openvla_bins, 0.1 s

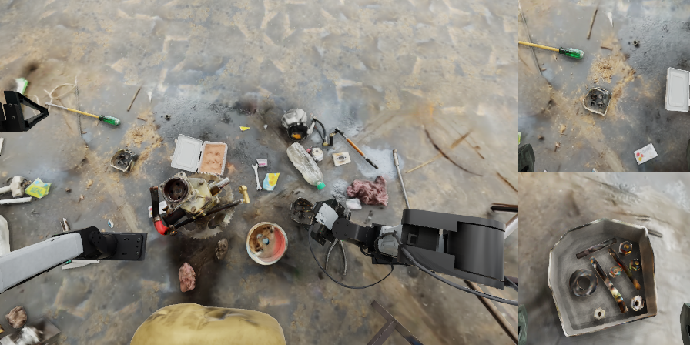R 191 151 781, -56 -17 81, 52 -83 19, 98. L -479 -120 448, 0 -25 97, 100 2 0, 98. Camera 850, 1 -24 -97

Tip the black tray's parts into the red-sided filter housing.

126 127 131 128 128 128 255 128 128 128 128 128 128 255
